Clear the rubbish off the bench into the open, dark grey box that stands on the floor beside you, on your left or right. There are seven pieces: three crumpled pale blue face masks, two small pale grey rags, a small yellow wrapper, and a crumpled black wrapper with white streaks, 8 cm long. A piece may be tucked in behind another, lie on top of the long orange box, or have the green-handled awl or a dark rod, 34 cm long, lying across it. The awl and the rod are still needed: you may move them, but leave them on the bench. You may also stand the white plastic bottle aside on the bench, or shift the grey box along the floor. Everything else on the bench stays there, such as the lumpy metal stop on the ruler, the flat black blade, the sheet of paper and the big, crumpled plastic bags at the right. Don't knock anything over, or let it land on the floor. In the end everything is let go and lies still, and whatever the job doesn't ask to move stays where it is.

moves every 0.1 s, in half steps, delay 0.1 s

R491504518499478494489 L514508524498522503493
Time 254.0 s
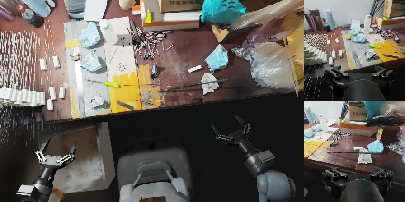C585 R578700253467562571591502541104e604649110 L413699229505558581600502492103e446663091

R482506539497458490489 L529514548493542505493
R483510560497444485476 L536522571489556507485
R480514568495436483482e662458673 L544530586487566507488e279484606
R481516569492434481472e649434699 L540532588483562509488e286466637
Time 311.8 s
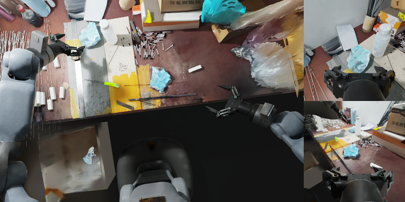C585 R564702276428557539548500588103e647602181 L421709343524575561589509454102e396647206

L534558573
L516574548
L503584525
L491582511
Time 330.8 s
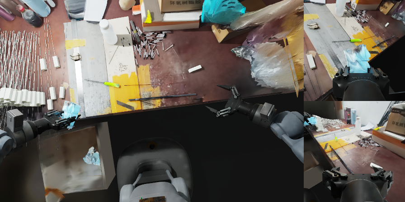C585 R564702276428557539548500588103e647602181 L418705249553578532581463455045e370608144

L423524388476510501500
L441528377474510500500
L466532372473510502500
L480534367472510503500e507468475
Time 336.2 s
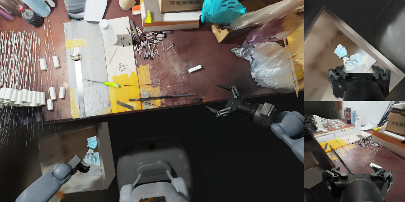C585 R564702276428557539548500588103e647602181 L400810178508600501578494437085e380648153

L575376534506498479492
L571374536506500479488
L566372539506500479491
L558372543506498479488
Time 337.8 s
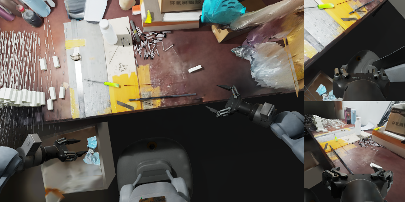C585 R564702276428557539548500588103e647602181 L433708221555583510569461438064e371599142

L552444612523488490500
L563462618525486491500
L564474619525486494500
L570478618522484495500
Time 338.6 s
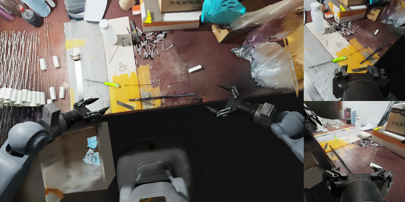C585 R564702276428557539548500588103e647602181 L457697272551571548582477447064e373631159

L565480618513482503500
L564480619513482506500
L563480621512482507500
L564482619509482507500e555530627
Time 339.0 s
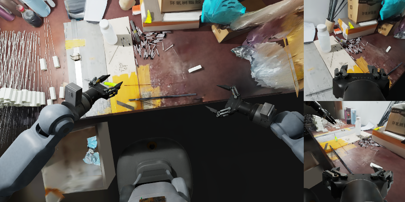C585 R564702276428557539548500588103e647602181 L471694297541567562589485458064e382644181

L560482621508480509500e570524628
L560482621507478511500
L561484619505478509500
L560486618505480509500
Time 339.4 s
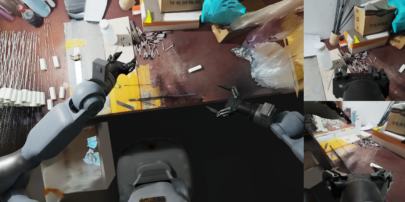C585 R564702276428557539548500588103e647602181 L484690323525566571596494472064e398649205

L554488619505482509500e597480607
L540490598504488508500e571464584
L523490577502490507500
L506498541502494504500
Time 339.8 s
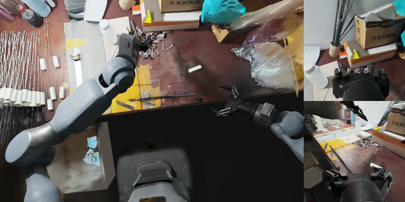C585 R564702276428557539548500588103e647602181 L494687343515564575598499481064e414648222

L500502513e504488508
L493502502
hold
hold
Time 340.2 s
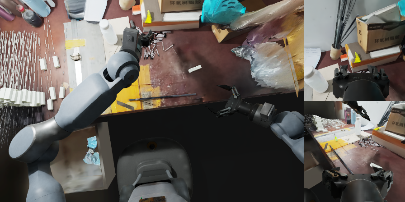C585 R564702276428557539548500588103e647602181 L494687345514564576598500482064e418647225

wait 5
L512526527500494497500
L522550556500490497500
L524570567497490500500
L512574573499490502500e572482538
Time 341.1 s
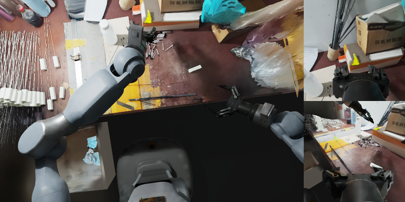C585 R564702276428557539548500588103e647602181 L499695353512564576599498486064e426646229

L503564571500494503500e561474535
L493554563
L488530539499496502460
L489514514499496502460
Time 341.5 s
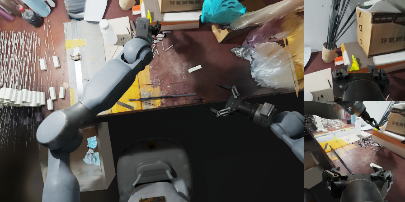C585 R564702276428557539548500588103e647602181 L500706365510564576599499488053e436644235

L496502505500498500460
L505502504500500500466e501482508
L505502504500500500477e500478510
L500502503502502501490
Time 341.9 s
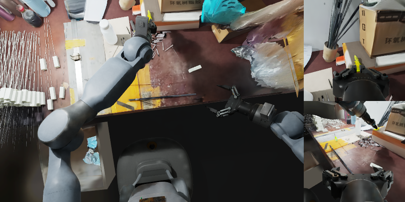C585 R564702276428557539548500588103e647602181 L500706366509564576599499489000e437642235

L499478489
L492454478
L482438461
L475438445
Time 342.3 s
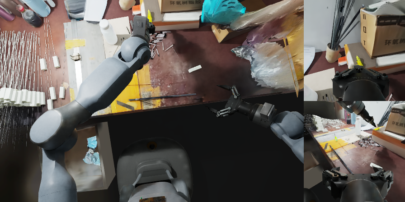C585 R564702276428557539548500588103e647602181 L497699361509564576599499489000e430640234

L472460448504500498500
L482478455e443488478
L495498471e470488489
L498494493
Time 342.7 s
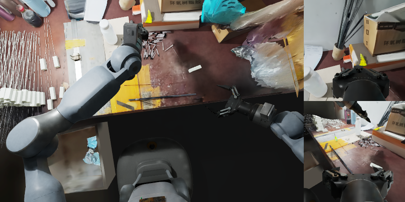C585 R564702276428557539548500588103e647602181 L491694353509563577599499489000e419638230

L506496499
hold
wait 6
L509506507500498500540
L522512514500498500540
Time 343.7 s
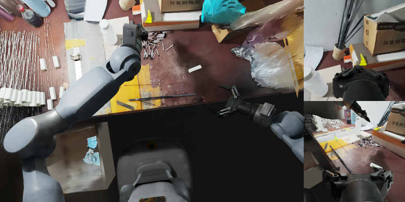C585 R564702276428557539548500588103e647602181 L492693354509562578599499490008e420638231

L525516517497498500540
L519518518497496500533
L517520521499496502520
L517522521499498502510e536486518
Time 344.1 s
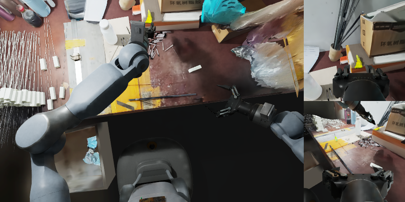C585 R564702276428557539548500588103e647602181 L498696357508563577600499491053e426639233

L511526524e535486517
L505522532499498502500
L498528534
L496532535
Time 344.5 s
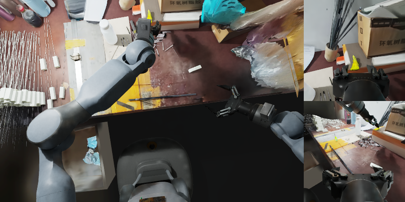C585 R564702276428557539548500588103e647602181 L502701362508564577600499491059e435638237

L491532534
L492532529
L491522518499498502460
L489510507499498502460
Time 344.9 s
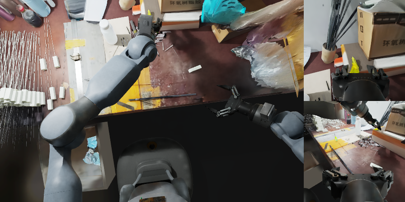C585 R564702276428557539548500588103e647602181 L502706368507564577600499492049e441638238

L494504501500500500460
L497502500500500500470
L497502500500500500480
L496504499500500500480
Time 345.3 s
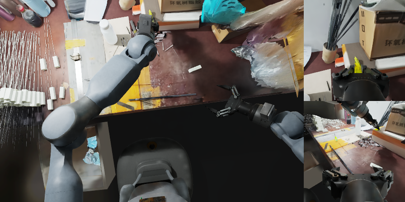C585 R564702276428557539548500588103e647602181 L502706368507564577600499492021e441638238

L497502500500500500480
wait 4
L496476489
L495452478
L485436460
L479434446
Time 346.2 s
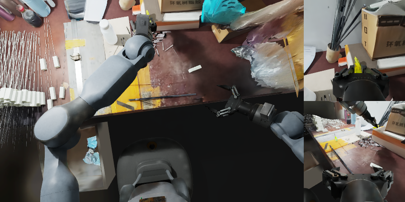C585 R565702276428557539548500588103e647602181 L498701365506564577600500493021e436637237

L474458446502502497490
L485472455504504495490
L497492472
L503496490
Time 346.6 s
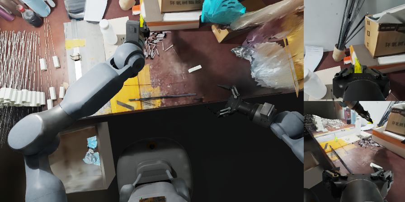C585 R565702276428557539548500588103e647602181 L491694355507563578600499492021e422636233

L508496496
L506498499
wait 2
L475496470502498494505
L449492442505498491500
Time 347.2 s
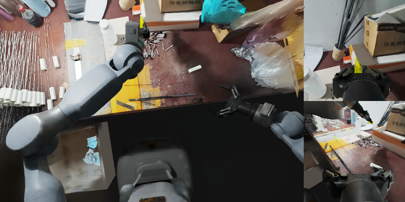C585 R565702276428557539548500588103e647602181 L491693353508562578600496492021e416636228

L422496415506498489500
L425492401509500489500
L420496391509500489500
L426498391510500487500e406520377
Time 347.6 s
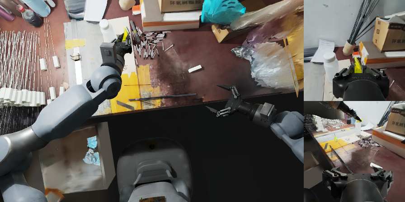C585 R565702276428557539548500588103e647602181 L471693335510557582599489495021e396638211

L427504389509500489500e418516372
L428514388505500491500
L426512391503498492500
L423510391505498494500
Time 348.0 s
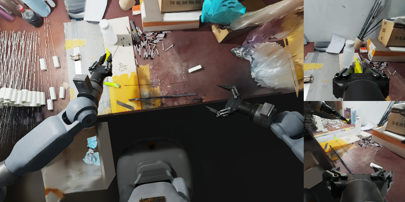C585 R565702276428557539548500588103e647602181 L453694313512552585598483497021e380637185

L424514389502498494500e455460373
L423518388498496496500e466450379
L422514393
L420514391498496499500
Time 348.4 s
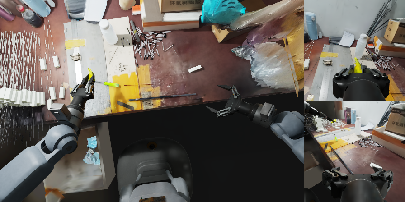C585 R565702276428557539548500588103e647602181 L435697291511550586598480499021e372625161

L418518390496494499500
L424520389494496501500
L428522385493496499500
L434524380493496499500
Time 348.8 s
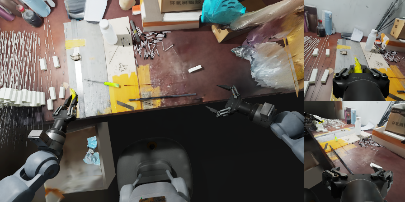C585 R565702276428557539548500588103e647602181 L418700268508552585598479504021e371606144

L444528374491494498500
L453530372490496500500
L467532367488498499500e519414495
L474534365488498499500e517424508
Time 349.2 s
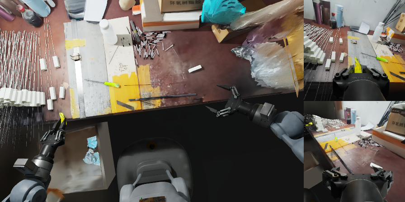C585 R565702276428557539548500588103e647602181 L407705243505557582597479509021e374589136

L486540362486498499500
L492538361485498496500
L501538363485498496500
L499542362484498498500
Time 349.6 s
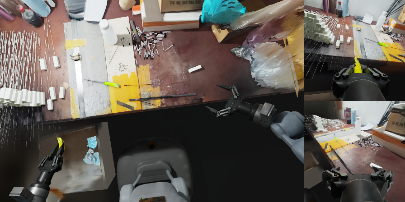C585 R565702276428557539548500588103e647602181 L405712214505564577597478512021e376580138

L498554366484496498500
L493564370483496499500
L495584384483496499500e489554471
L487594400486496499500
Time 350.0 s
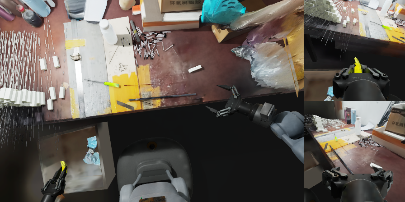C585 R565702276428557539548500588103e647602181 L404726187504573569596478518021e375585138

L484608424487496500500
L478618434488496503500
L475626460489496504500
L471640472489496504500e529606401
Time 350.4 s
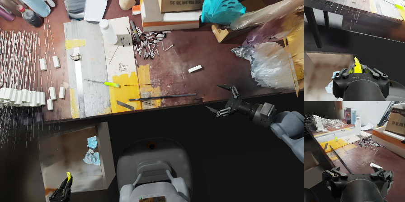C585 R565702276428557539548500588103e647602181 L403747173502578562595479523021e375601130

L469664488488496506500e571626332
L474692495486494504500e603664311
L493714509487492500500e622704339
L500716523487492500500e625718392
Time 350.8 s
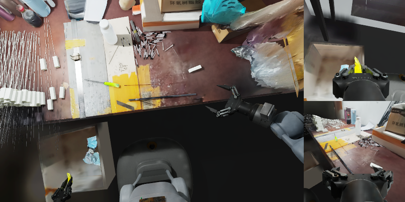C585 R565702276428557539548500588103e647602181 L395772168497583555595486527021e385620113

L489692524488492503500e613696454
L468652518489492507500
L462638500487492507500
L471638495485492506500e586630540
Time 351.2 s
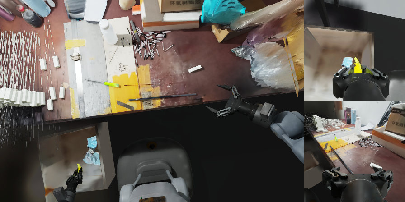C585 R565702276428557539548500588103e647602181 L393807172493588547594491532021e405655106

L471632495482492506500e585622557
L468628495481488508500
L470612497481488508500
L479602491478490508500
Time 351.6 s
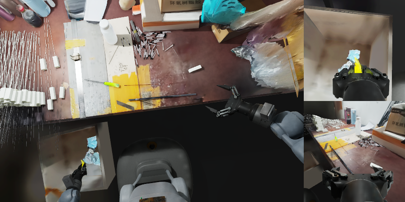C585 R565702276428557539548500588103e647602181 L389833172486593535592499539021e420677120

L480578490481494505539e550564598
L488560493485496503539e545550594
L489530489493492502529
L499510492497496500511
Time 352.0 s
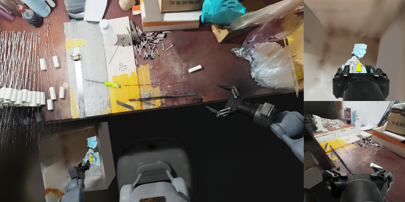C585 R565702276428557539548500588103e647602181 L386845171482595526591506541057e427687136

L499502492
hold
hold
hold
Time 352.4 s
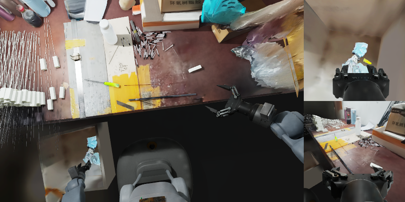C585 R565702276428557539548500588103e647602181 L386846170482595525591507542059e427688137

hold
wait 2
L503476505495506483506
L504452508492512468506
L489406524493516467518
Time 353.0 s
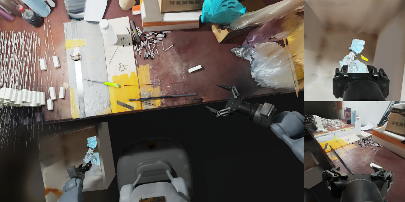C585 R565702276428557539548500588103e647602181 L387841169494598521592497538064e423684132

L503382528491516463516e452448432
L510364533497516472526e468444421
L502358540504512485518
L506384528505514491519
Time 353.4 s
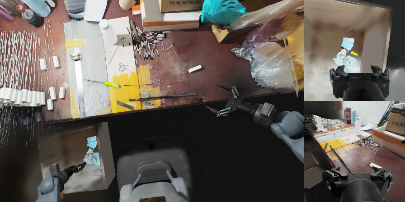C585 R565702276428557539548500588103e647602181 L387815173516598515593480530092e413673119

L510410526503510492512
L510452513501506496507
L505484507
L506498499
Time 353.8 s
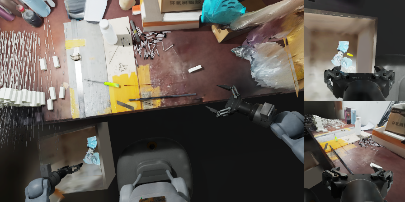C585 R565702276428557539548500588103e647602181 L388804176519597516594477525103e408665113

L504500498
L504500498
hold
hold
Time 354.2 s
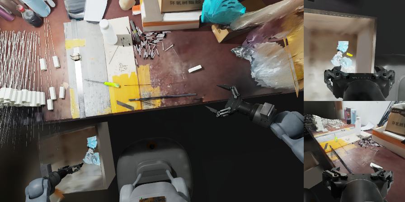C585 R565702276428557539548500588103e647602181 L388804176520597515594477525103e408665112

hold
hold
hold
hold
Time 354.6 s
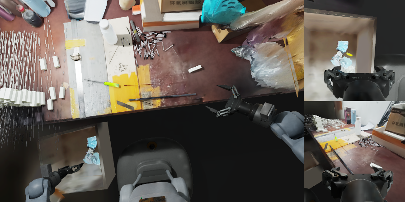C585 R565702276428557539548500588103e647602181 L388804176520597515594477525103e408665112

hold
hold
hold
hold
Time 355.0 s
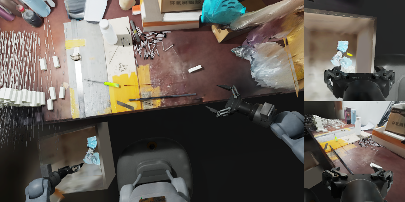C585 R565702276428557539548500588103e647602181 L388804176520597515594477525103e408665112

hold
hold
hold
hold
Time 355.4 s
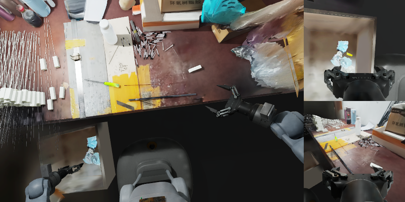C585 R565702276428557539548500588103e647602181 L388804176520597515594477525103e408665112

done
